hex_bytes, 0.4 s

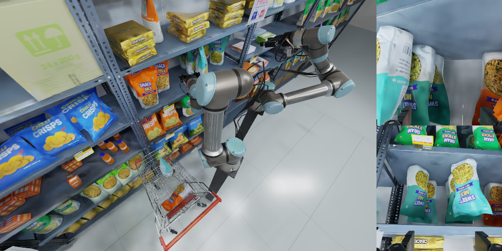R 470 451 970, -59 42 68, -75 1 -66, 79. L -2 672 967, -16 25 95, -98 8 -19, 88. Camera 844, 0 81 59, 100 0 0

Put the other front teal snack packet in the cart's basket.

80080080080080080015965E5B492E9AA7B5852001
